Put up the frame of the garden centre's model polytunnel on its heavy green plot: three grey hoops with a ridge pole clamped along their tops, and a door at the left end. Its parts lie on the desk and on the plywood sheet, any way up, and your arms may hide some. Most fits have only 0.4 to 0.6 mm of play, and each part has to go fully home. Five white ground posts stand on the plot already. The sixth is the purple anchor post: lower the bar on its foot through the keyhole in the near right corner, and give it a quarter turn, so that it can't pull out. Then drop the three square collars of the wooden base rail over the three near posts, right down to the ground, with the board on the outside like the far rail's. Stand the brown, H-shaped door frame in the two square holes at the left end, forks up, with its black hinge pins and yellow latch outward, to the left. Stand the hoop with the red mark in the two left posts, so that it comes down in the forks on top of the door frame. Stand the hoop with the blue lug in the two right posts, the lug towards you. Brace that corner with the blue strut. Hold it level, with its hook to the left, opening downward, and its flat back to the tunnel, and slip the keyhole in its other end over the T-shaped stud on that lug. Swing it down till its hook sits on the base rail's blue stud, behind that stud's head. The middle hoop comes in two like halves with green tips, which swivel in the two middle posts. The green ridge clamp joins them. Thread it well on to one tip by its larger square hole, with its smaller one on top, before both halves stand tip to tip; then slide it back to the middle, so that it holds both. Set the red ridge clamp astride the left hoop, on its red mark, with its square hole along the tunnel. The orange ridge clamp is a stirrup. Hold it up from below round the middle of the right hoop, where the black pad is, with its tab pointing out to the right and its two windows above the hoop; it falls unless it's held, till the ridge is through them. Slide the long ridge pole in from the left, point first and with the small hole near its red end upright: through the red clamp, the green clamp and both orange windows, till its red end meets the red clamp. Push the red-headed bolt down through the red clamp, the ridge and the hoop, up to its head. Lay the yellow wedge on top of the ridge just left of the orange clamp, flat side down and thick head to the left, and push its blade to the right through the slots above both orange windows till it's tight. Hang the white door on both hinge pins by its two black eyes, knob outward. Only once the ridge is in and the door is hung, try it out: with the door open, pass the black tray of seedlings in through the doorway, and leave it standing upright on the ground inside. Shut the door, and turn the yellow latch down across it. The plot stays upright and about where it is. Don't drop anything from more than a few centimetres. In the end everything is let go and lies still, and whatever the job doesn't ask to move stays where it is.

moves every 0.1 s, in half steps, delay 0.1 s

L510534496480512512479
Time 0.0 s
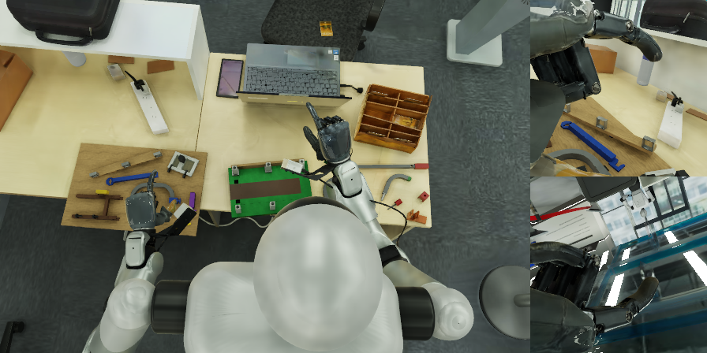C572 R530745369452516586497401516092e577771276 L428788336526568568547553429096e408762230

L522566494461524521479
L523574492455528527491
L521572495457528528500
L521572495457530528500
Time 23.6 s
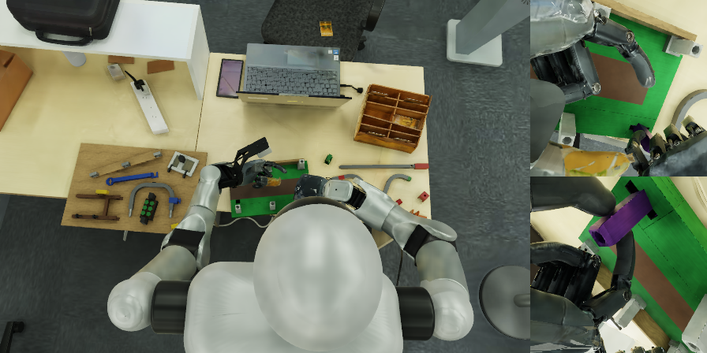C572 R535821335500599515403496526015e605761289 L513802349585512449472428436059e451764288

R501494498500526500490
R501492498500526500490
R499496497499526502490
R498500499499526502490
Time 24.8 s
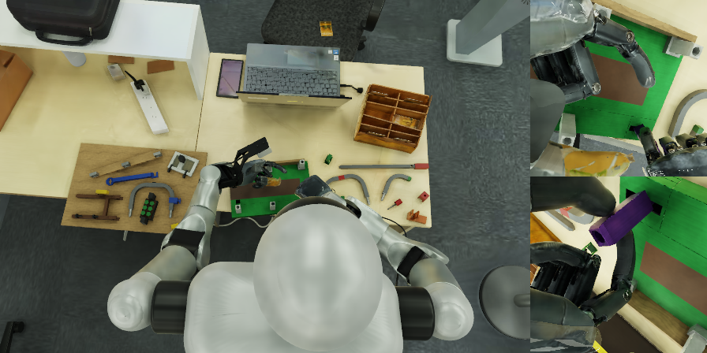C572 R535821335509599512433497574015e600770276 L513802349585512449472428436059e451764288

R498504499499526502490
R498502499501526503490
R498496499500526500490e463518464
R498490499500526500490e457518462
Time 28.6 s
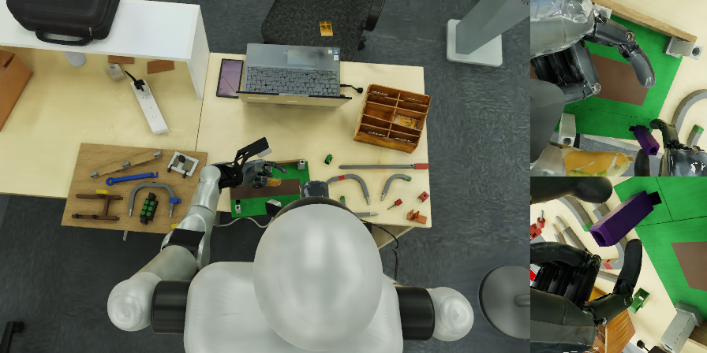C572 R535821334515599504492497600035e573776257 L513802349585512449472428436059e450764288

R502496501 L404486514513508542466
R504494501 L378492520519508550487
R504496500 L376504515516510552500
R506496500 L374506519516510552500
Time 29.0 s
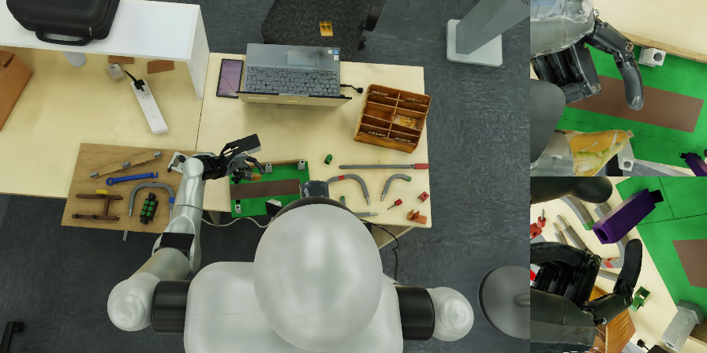C572 R535820334514599504492497600035e573776257 L495800352574540446488429431023e445766286

R506496500 L375504522518508552500
R506496500 L393498520518508548500
R504498500 L385504519516510552500
R504498500 L372510518515510553500
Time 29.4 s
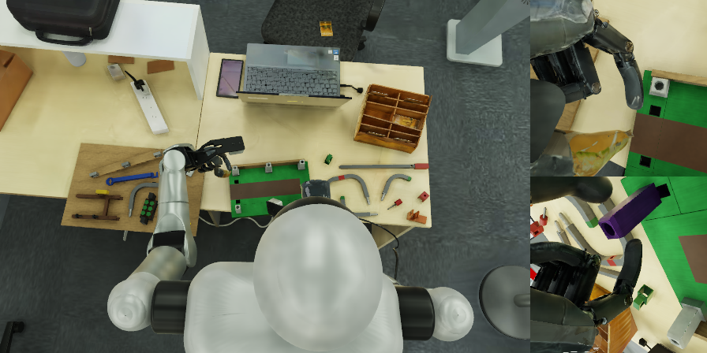C572 R536819335515599505492497600035e574776257 L470802355550570448509437423023e440765288

R505498498 L372508520517510554500
R507496498 L370512519517510554500
R507496498 L370512519517510554500
R508494501 L368514519517508554500e433486495
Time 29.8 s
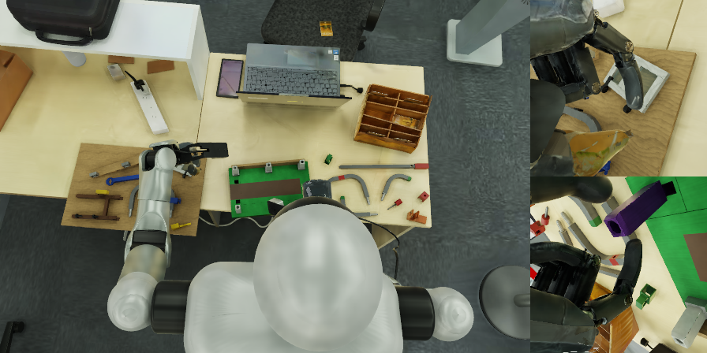C572 R537818334515599505492497600035e574776257 L446804359515588455523453415023e426763289

R507494498 L368514519517508554500e438484493
R507494498 L376516515516510552500
R507494498 L372518514514510553500
R509494499 L370522513514508553500
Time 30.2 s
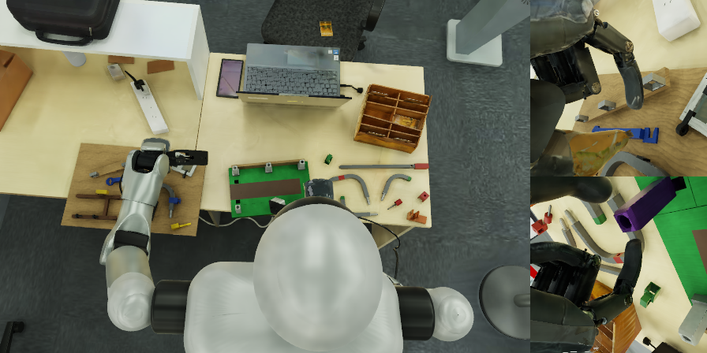C572 R538817334515599505492497600035e575776257 L421807363478592468531475408023e413760287

R509494499 L372522514515508553500
R509494499 L383528514515508549500
R506494500 L392534511512508546500
R504496500 L438522504505504526500
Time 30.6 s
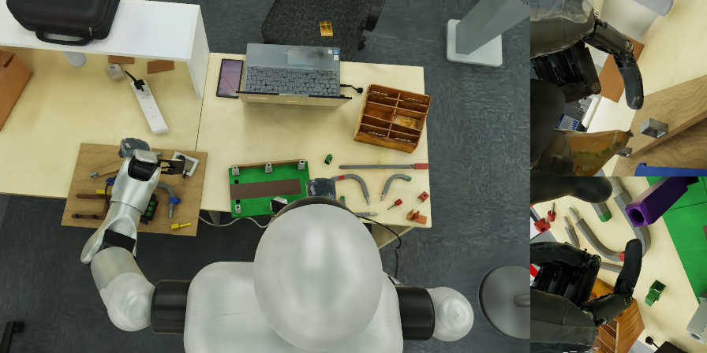C572 R540816335515599505492497600035e576776256 L397813367444580480530497405023e405756286

L480506501500500506500
hold
hold
hold
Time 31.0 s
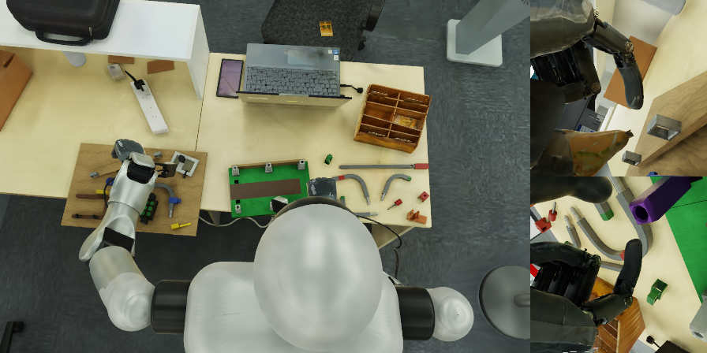C572 R540815335515599505492497600035e576776256 L392814367438576481529500404023e405755286

hold
L491508505502500501500
L483514510
L483514510504500501500
L489510511
L496506505
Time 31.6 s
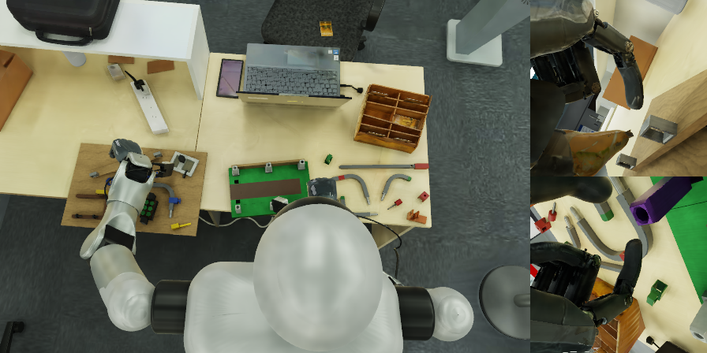C572 R540815335515599504492497600035e576777256 L389817369438576483529502404023e405755288

L496504505
L494506504
L492508503502498501500
L494508504
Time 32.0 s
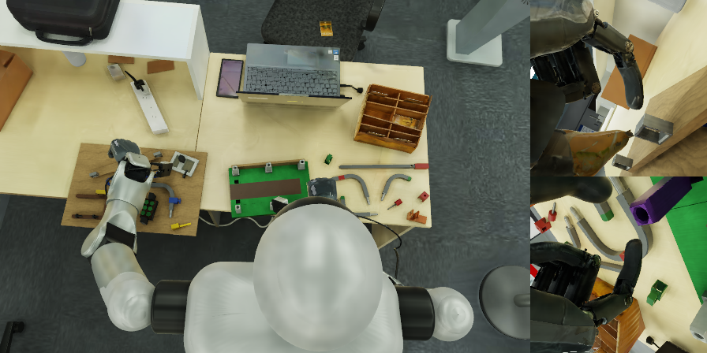C572 R540815335515599504492497600035e576777256 L387818369438576483529503404023e406755289

L494508504
L494506504
hold
hold
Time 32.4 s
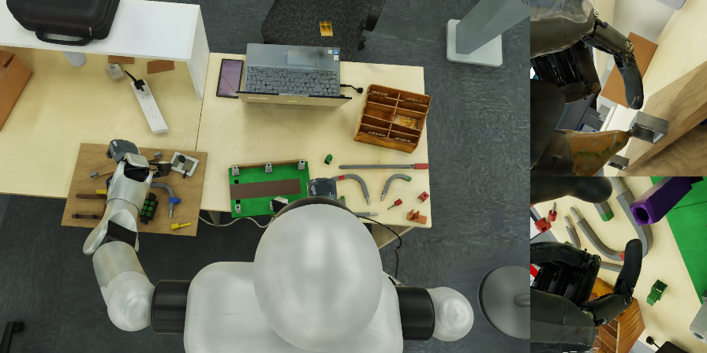C572 R540815335515599504492497600035e576777256 L386819370438576483530503405023e407755290

hold
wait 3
L498502499
L494506498
L493508497
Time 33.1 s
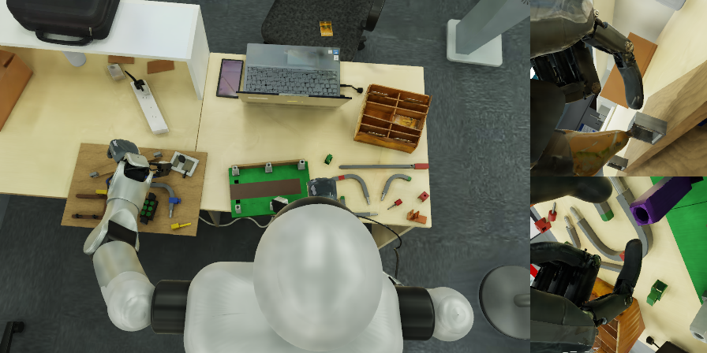C572 R540815335515599504492497600035e576777256 L386820370438576483530504405023e407755290

L493510497
L496506499
hold
hold
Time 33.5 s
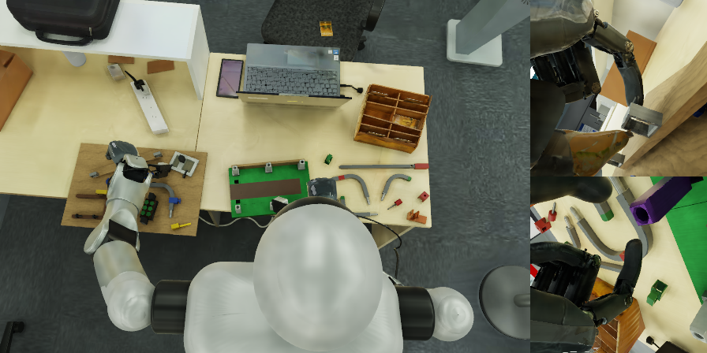C572 R540815335515599504492497600035e576777256 L384821369438576483530503405023e408755290

hold
L499500502502500501487
L499500502502500501487
L500500500500500500494
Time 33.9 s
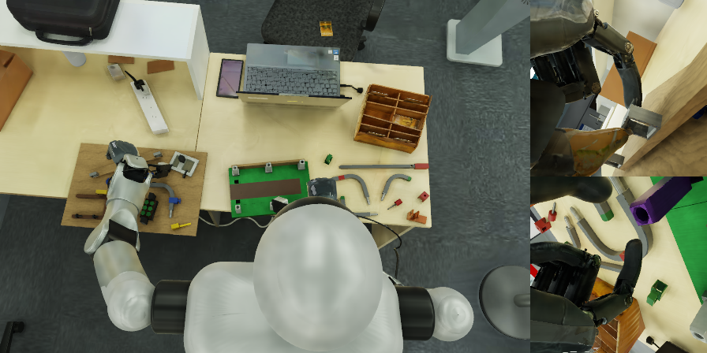C572 R540815335515599504492497600035e576777256 L385821370438576484530504405015e408755290

hold
hold
hold
L500500500500500500489
L500500500500500500489
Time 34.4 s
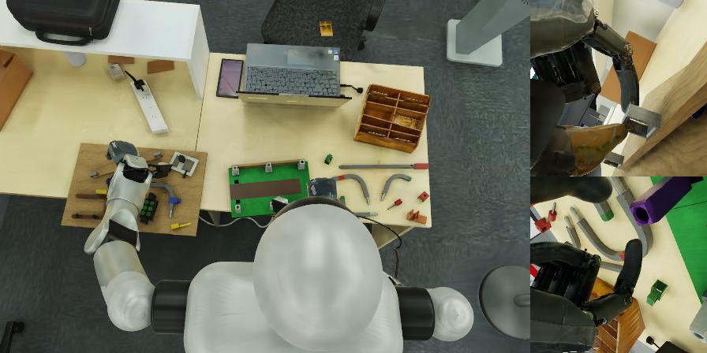C572 R540815335515599504492497600035e576777256 L385821370438576484530504405011e408755290

L500500500500500500494
L500500500500500500494
L500500500500500500494
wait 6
R514478493493498519500 L504472500500500496494
R527456485485498539500 L508444501497498492494
R537446487482498545500 L527424502492496471494
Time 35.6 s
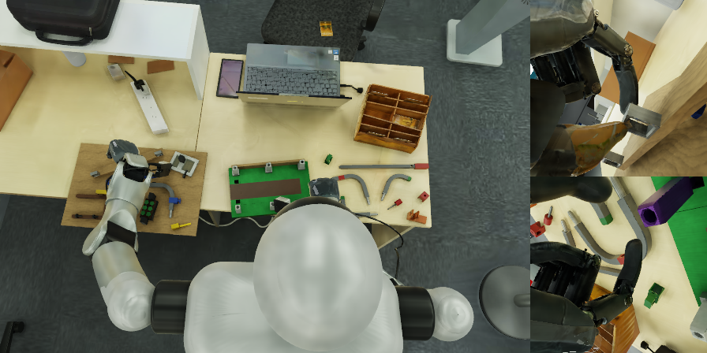C572 R541812333505600500491501600035e578777255 L386818370439578483530502405009e406754290

R534450485480498544500 L551422503486494449494
R531450487483498543500e494500493 L562418505486492443494
R529452488482498545500e488500497 L566418507486492443494
R522452487480500546500 L571422505486492443494
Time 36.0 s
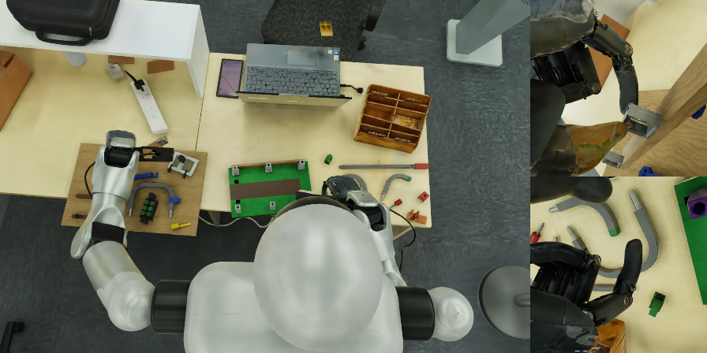C572 R547802330473595485486511598035e581777253 L397803369471591471532481407009e401750290

R522452489480500544500 L572424503486492443494
R517452490482498545500 L580430499484492442494
R514456491482498545500e532500517 L582434498485492440494
R516462491481500542500 L586440495485492440494e512486524
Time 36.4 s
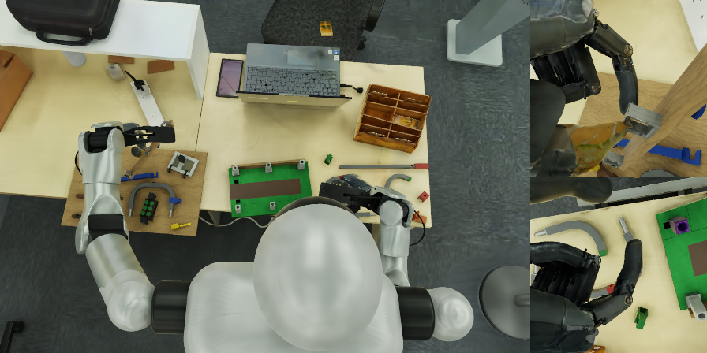C572 R550792326443577472478519596035e580777256 L411788368512590459525457413009e403747296

R517466490479498543500 L589444492483492440494e496482516
R511468489479498543500e578498499 L586444485481492439494
R507470488479498541500 L586442483480490436494
R511484477472494538500e608478493 L597450478480492436494
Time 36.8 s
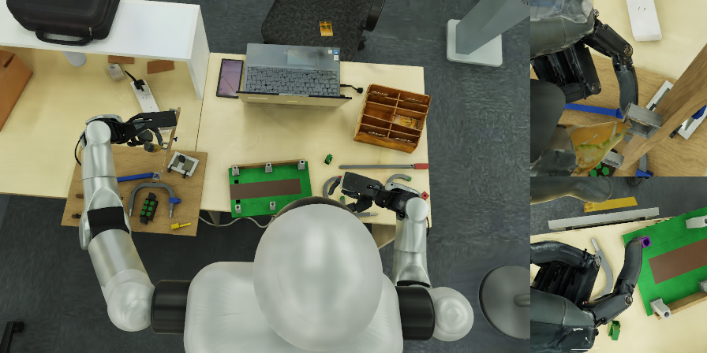C572 R551782325422550463469521593035e594776257 L429778367548573451508441419009e404745298

R500480483475496542500e553486497 L585454471476488437494e441466476
R494478487479496541500 L587456466475486434494e465494473
R489476489480496544500 L589464466478488437494
R484478487479496543500e516496498 L592478463480492442494
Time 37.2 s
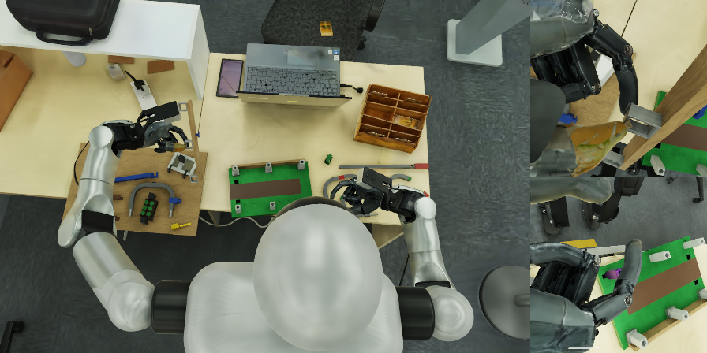C572 R551776321413517454459525588035e607774256 L448768362577537448484432428009e398743295

R479478487479496543500e520494499 L600482460481492441494
R479484487479496541500 L606484456481492441494e521542469
R477482489479496543500 L608488455481494441494e524540471
R470482488478496545500e486504499 L606490454482494441494
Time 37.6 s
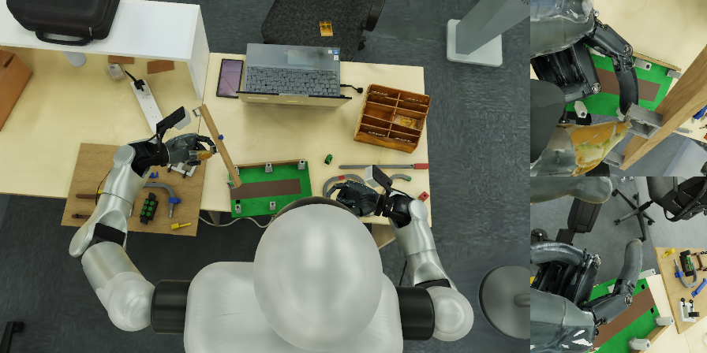C572 R548771319414481452449522583035e607774256 L468763355587495451460435435009e402752288

R468484489478496545500e483504500 L610490451481492439494
R466488489479496543500 L616494445479494438494
R464484488480496546500 L618494446479494438494
R458486488480496546500 L621496445479494438494
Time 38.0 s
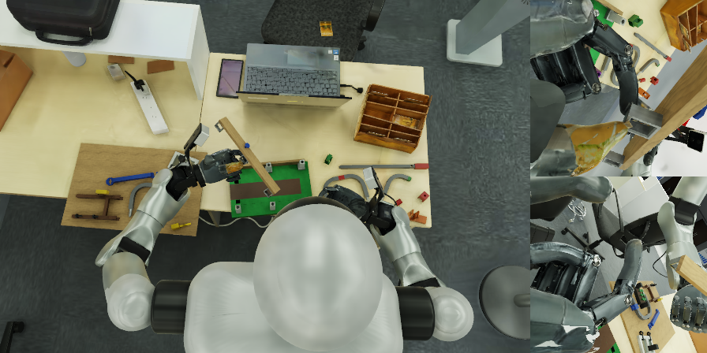C572 R542767316428448455440515579036e602775255 L490761346579454459439449439009e415763281

R455488489480496546500 L624500442479492438494
R471494493487496527500 L579498463487496463494
R488500497495498507500e497500503 L532496485494500487494
Re509498504
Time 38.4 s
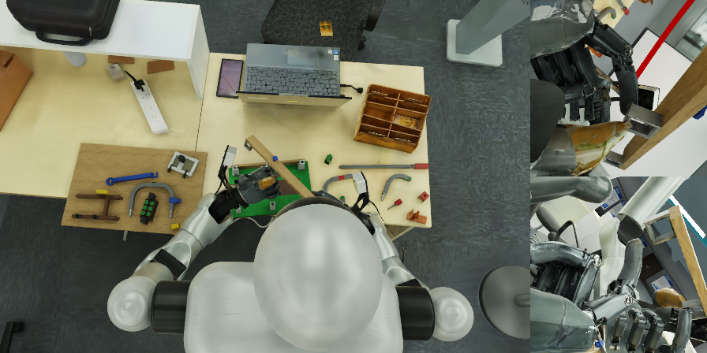C572 R535765314444427460436508576036e593777254 L508761337561428468427464441009e434770274

hold
hold
hold
R484494509500500500496
R471488514
